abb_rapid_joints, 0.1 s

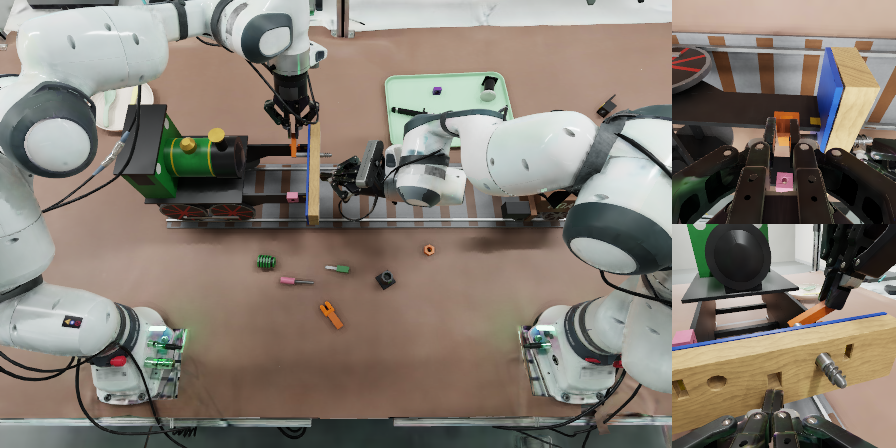R joints 62 27 -10 -124 151 136 -161, 383 55 124, 28 88 -38, 95 -30 1, 0. L joints -10 36 -35 -87 10 102 -46, 475 134 186, -33 5 -94, 0 -100 -6, 11. Camera -92 21 1039, 35 1 -94, 0 -100 -1
T_ROB_R: MoveAbsJ [61.9,26.6,-10.3,-124.1,151.4,136.3,-161.3], vmax, fine, tool0;
T_ROB_R: g_MoveTo 0.2;
T_ROB_L: MoveAbsJ [-10.3,36.1,-34.7,-87.1,10.3,101.9,-45.8], vmax, fine, tool0;
T_ROB_L: g_MoveTo 11.5;

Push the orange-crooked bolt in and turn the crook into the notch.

T_ROB_R: MoveAbsJ [62.0,27.1,-10.1,-123.3,151.4,136.2,-161.1], vmax, fine, tool0;
T_ROB_R: g_MoveTo 0.0;
T_ROB_L: MoveAbsJ [-9.2,32.5,-35.1,-92.5,10.5,107.2,-46.0], vmax, fine, tool0;
T_ROB_L: g_MoveTo 0.4;
